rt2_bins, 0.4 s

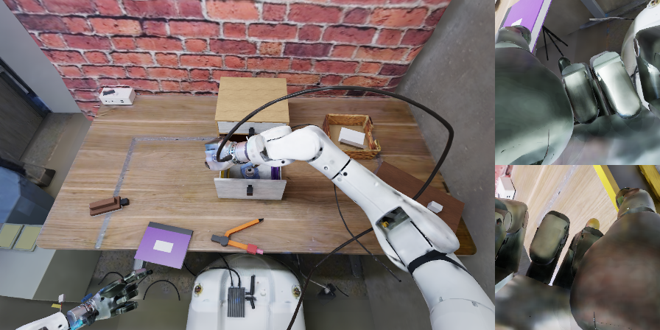R 588 86 162, 40 2 -92, -1 -100 -3, 31, tips 41 -140 240, 43 -180 240, 32 -140 150, 53 -143 143, 67 -149 120. L 251 323 4, 57 -82 7, 3 -6 -100, 41, tips -9 142 239, -9 194 238, 4 149 142, 22 154 133, 41 162 118. Camera 148 3 833, 52 0 -85, 1 -100 0

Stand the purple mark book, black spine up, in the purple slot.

0 128 128 128 128 128 128 164 128 128 128 128 128 128 128 128 128 128 128 128 128 128 128 134 125 128 128 128 128 149 128 128 128 128 128 128 128 128 128 128 128 128 128 128 128
